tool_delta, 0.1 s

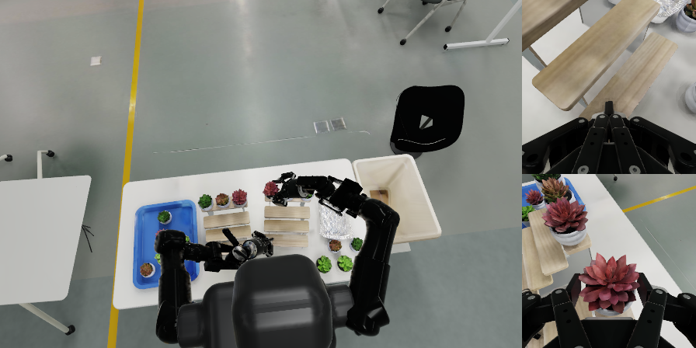R 28 1102 432, -70 67 24, 32 0 95, 67. L 27 1287 263, 52 76 38, 59 -1 -81, 0. Camera 1356, -1 91 41, 100 1 0

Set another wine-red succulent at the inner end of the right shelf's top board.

R495501504500500500479 L500500500500500500500
